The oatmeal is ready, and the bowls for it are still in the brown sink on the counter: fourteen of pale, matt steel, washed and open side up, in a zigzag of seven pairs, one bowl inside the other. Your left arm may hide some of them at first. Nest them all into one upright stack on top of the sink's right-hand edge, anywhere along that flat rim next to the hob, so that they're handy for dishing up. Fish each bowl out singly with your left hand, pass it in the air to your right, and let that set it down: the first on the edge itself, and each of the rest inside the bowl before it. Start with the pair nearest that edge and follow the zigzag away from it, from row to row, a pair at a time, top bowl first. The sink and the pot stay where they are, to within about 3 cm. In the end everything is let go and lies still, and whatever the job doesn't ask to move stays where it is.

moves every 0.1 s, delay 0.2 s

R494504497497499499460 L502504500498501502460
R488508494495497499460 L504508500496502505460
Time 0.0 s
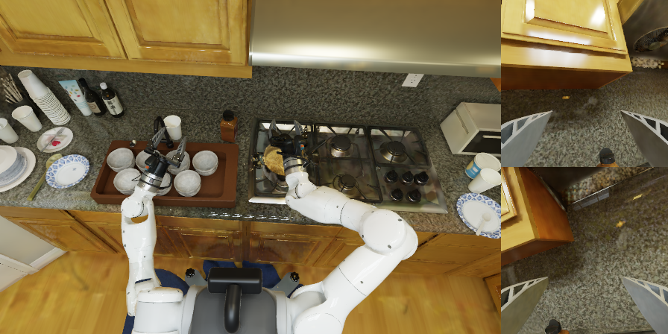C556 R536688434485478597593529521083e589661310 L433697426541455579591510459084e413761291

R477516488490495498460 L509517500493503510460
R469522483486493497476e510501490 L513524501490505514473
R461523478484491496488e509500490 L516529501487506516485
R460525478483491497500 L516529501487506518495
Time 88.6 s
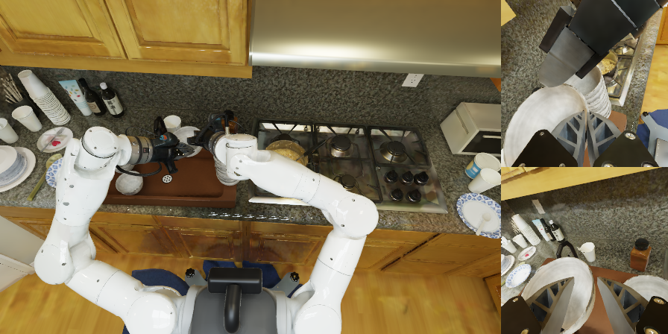C556 R463673404453551572589528537025e568661325 L458682390562561549539530413002e383687302

L500498500
L499498500
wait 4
R498505503
R497510505501500501500
R494517506
R494521507501500501500
R495517506 Le498492492
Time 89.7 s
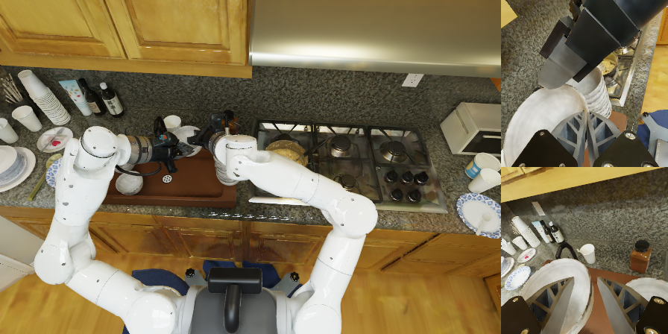C556 R462675405453550573588528537025e568662326 L458682390562561549539531413002e382687302

R496513503 Le498491491
R498506501500499500475 L498502502
R498503500500499500475e500505503
R499502500500500500488 L502500499
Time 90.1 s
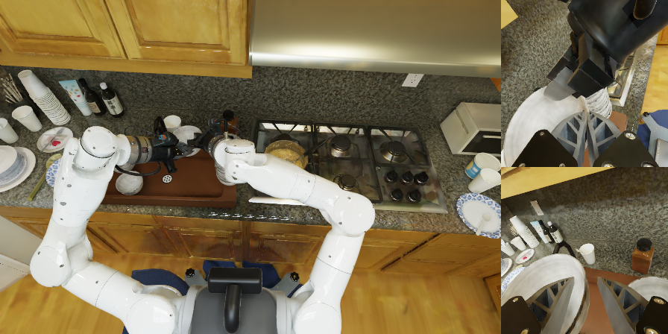C556 R461680407453549573588528538013e568664328 L457682390561561550539531413002e382685301

R500502500500501500495
R500501500500500500495
R500501500500500500495
L500499499500501500524
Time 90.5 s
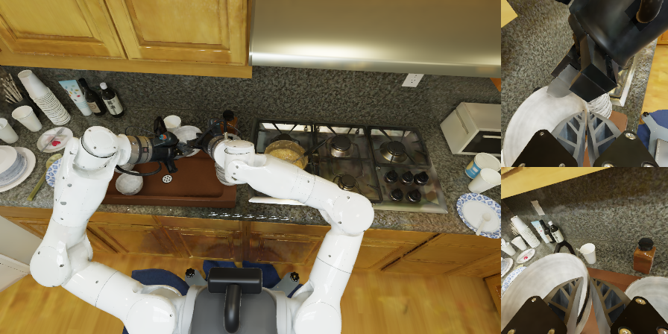C556 R460680407453549573588529538005e568665328 L458682390562561549539531413002e382685301

L499498499500501500524
L495491498500500500517
L493484495
R506500502 L482477492502497497500e496493484
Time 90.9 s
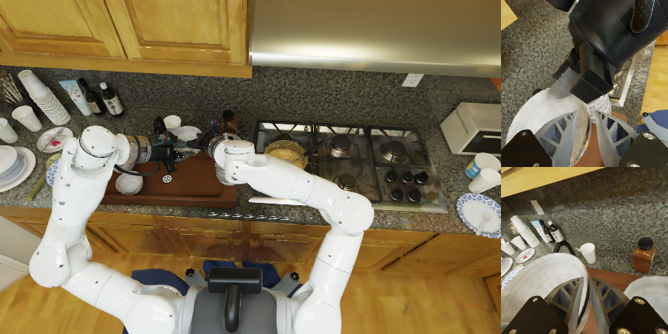C556 R461681407453549573588528538004e568666328 L457680389562561549539531413023e382684299

R513500504 L470475491504494493500e490500474
R526501509499500501497 L455498495506489490500
R534503512 L452522498507486488500
R545504517498500501497 L453543503503483493500
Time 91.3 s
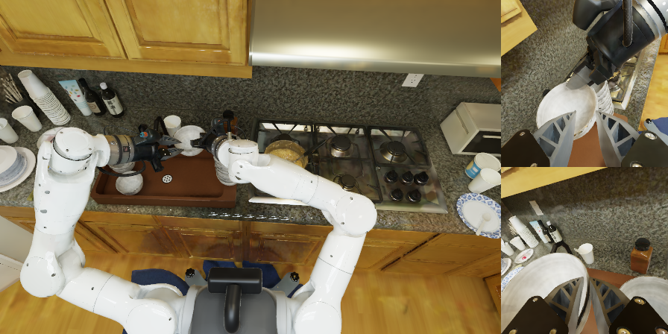C556 R466681409452549573588529538004e572667327 L446672386564551558549531418023e379687290

R548504517498500502497 L459551506500483497500
R547503518498501502497 L465555508497484500500
R542504515 L465558511496483501500
R530502511 L468559511495483502500
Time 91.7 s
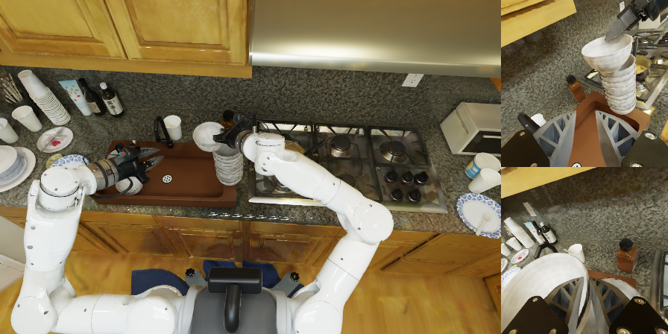C556 R484683415451550572587531537004e583671323 L426689390550545574570529435023e374700271

R521501508499501501497 L468560511494483503500
R509500503 L470559512494484502500
R503500502 L470560512494484502500e502496487
L469561511494484502500e501492492
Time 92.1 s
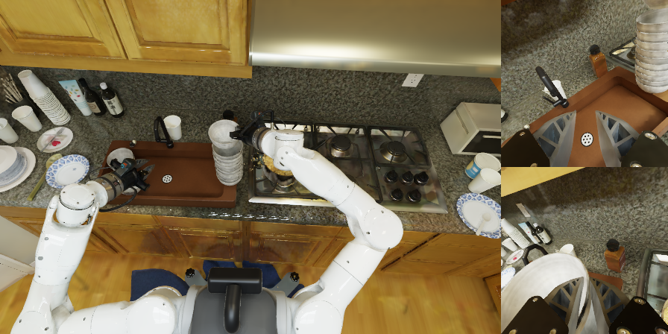C556 R493684418452550572587532537004e588674321 L412711395528550582584528454023e375704263

L469560511494484503500
L469560511494483503500
L471560511494484502500
L473557510495485502500
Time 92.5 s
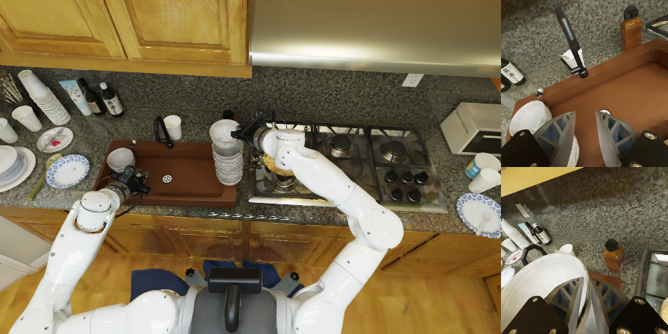C556 R493684418452550572587532537004e588674321 L397733401505556583592529475023e375703262

L471555510495485502500
L480543507495489501500
L486531504496493501500
L493515502499497501500
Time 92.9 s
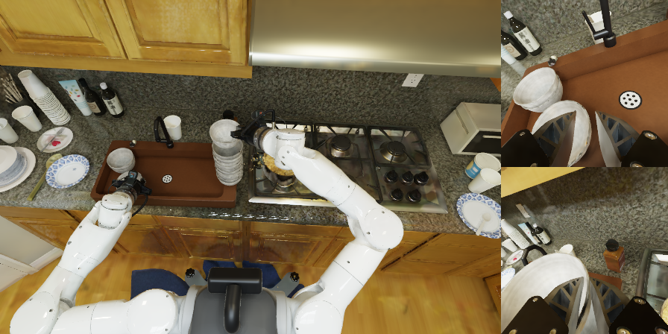C556 R493684419452550572587532537004e588674321 L386753405487560579595530493023e374702268

L498507500
L500503499
L500503499
L500503499
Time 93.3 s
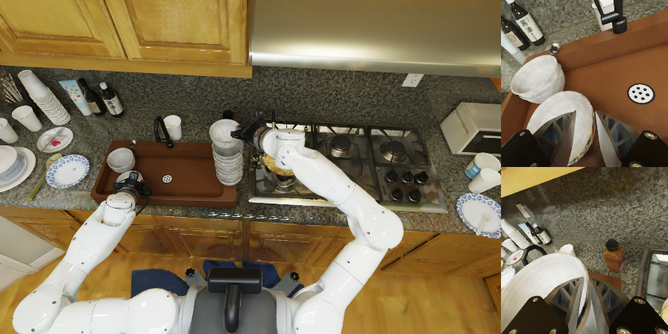C556 R493684419451550572587532537004e588674321 L385756406485561578595531495023e374702270

L500502499
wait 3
R500506500 L500505501
R500513501 L500509502
R500521501500500498497 L500513504
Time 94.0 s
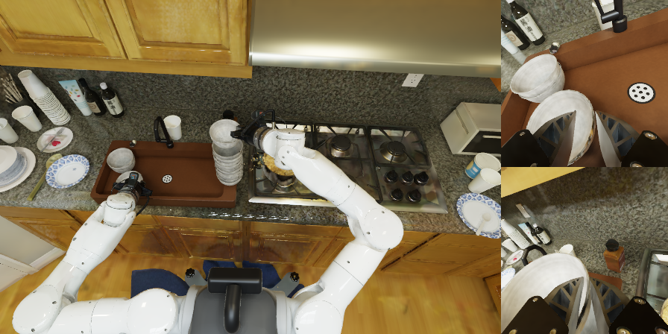C556 R493684419451550572587532537004e588675321 L385757406484561578595531495023e374702271

R500524501 L499514505
R499523500500499498497 L499515505
R501521500 L498515504
R500514499 L499512503
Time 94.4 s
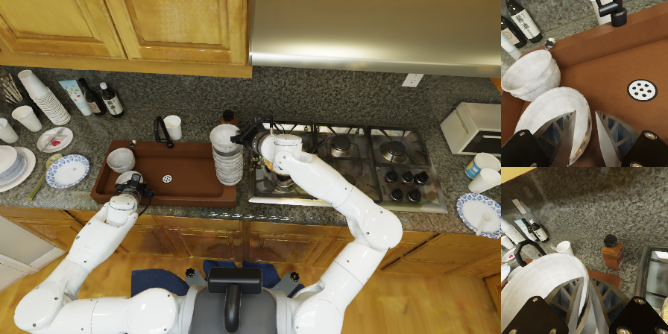C556 R493693419452551572588530537004e589677321 L385762408485561578595531495023e374702272

R500509499 L499508502
R500503499500500500523 L499503502499499500476
R501501500500500500523 L499501501499499500476
R501500500500500500516 L500499501500500500488
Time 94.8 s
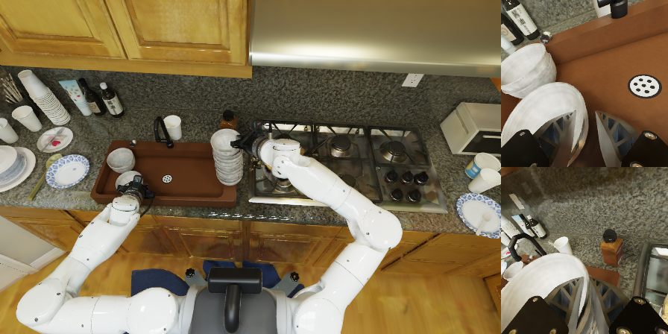C556 R493697419452551571588530537010e590679321 L384766408484561577595531495012e374702274

hold
hold
hold
hold
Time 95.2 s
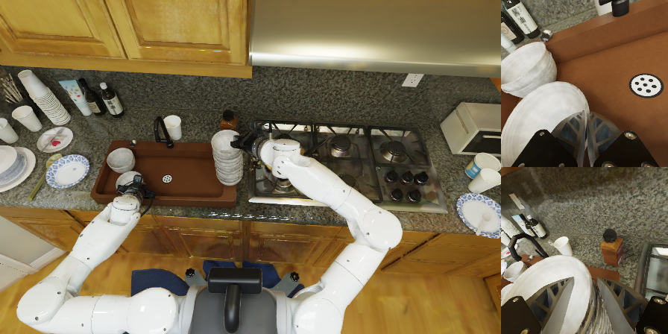C556 R493697419452551571588530537025e590679321 L384766409484561577595531495002e374702274

R501498498 L500490501
R502495497 L500481501
R503490495 L503463501502501500498
R503486494 L508453500503503499498
R503482493 L523448498509509498498
R503480492 L536449495513513497498
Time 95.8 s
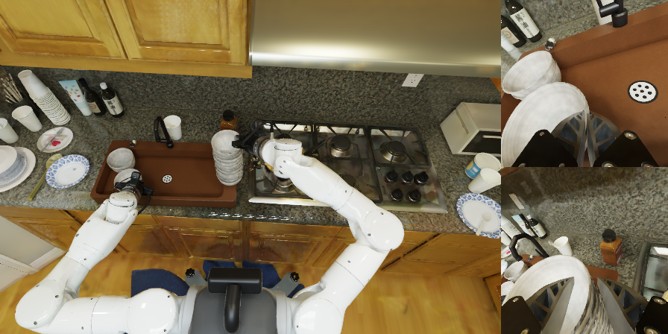C556 R494694418452552571588530537025e591678320 L386754408486561578595530493002e374702271

R496476492 L543453491514516496498
R490474492500500501500 L545452490514517495498
R482473491501499502500 L544454489513517496498
R479474492501499502500 L544453490513517497498e504495481
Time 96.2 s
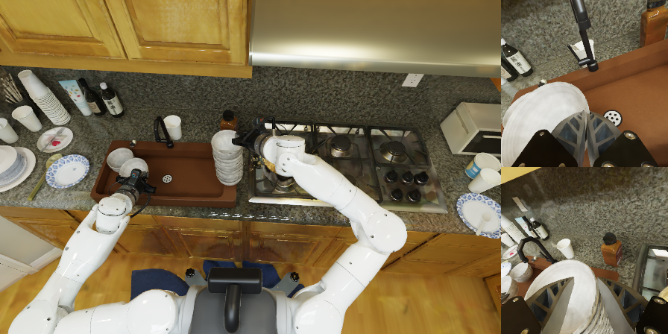C556 R493686414452552571588530537025e589674320 L402735405508546588594526478002e375702261

R476477491500499502500 L543455489509517499498e502493490
R475479491e484483502 L543457489506517501498
R473482491e483484502 L543454490503517502498
R473486491 L543452490501518504498
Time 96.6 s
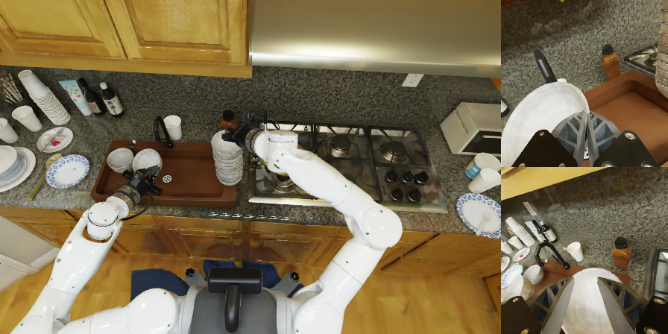C556 R484677411450550570586533538025e584669321 L421717400532534588586528458002e376702257

R472489489 L540449491499518506498
R471487489 L539449491496518508498
R474489490 L539449492495517509498
R477490491 L538448493494517509498
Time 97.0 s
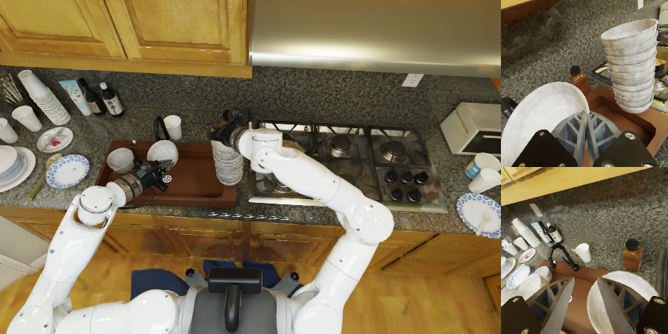C556 R473673407450551570587532538025e576664323 L439701394552543574568531434002e375699271

R481492492 L535451494494516509498
R483492493e488501507 L532453494494515508498
R488494495e491505507 L524465496496511506498
R490496496 L515476499497506503498
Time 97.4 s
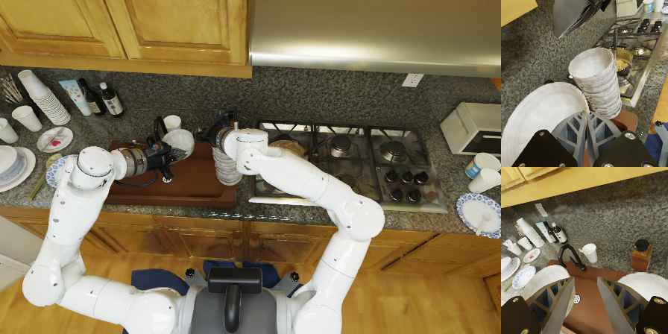C556 R465670404451551571587532538025e570661324 L454683390560558555545532417002e379690293

R495497499 L506489501498502501498
R498498500 L502495501
hold
hold
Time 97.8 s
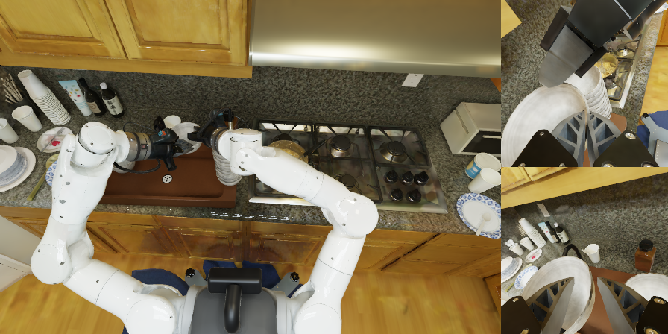C556 R463669403450551570587532538025e568662326 L458677390562561550540530413002e383683302

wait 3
R497503503501499500500
R494506506503499499500
R494514507
R495520505
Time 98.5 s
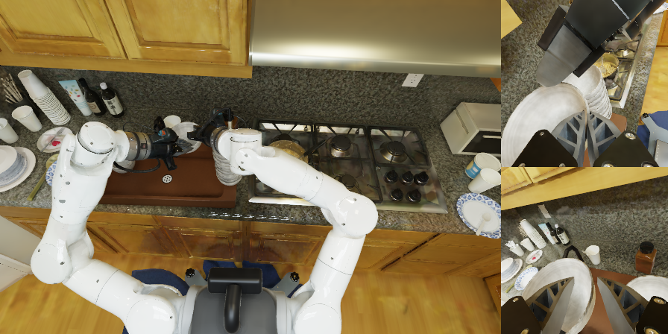C556 R462669405450549572587531539025e568663326 L458677390562561550540530413002e383683302

R497517504 Le499492492
R498512502 Le499490491
R499506501500500500474 L496501502
R500504500500500499474e499505504
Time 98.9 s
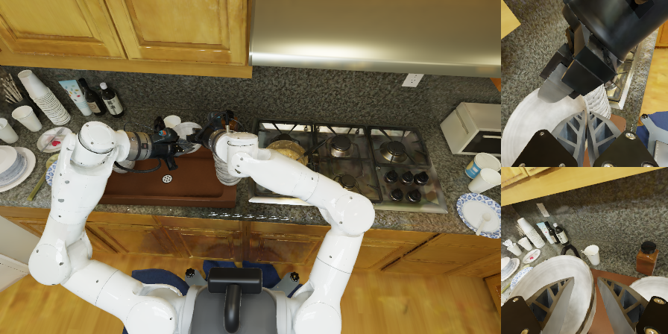C556 R460674407450549572587531540025e567664328 L458677390561561550540531413002e383682301

R500502500500500499488e499505503
R500501500499500500495
R499501500499499500495
R499501500500499500495
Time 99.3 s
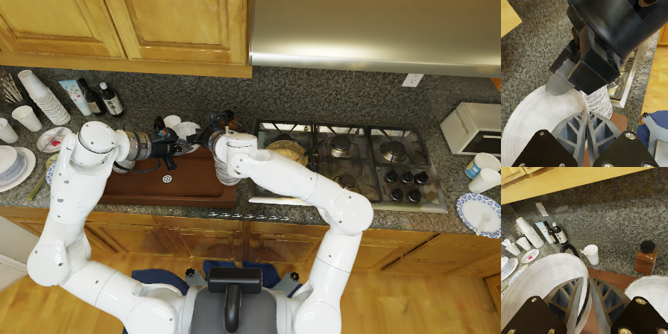C556 R461675407451549572587530539005e567666328 L458677390561561550540531414002e383681300

L500499499500501500524
L500499498500501500524
L494491497500499500517
L491484494
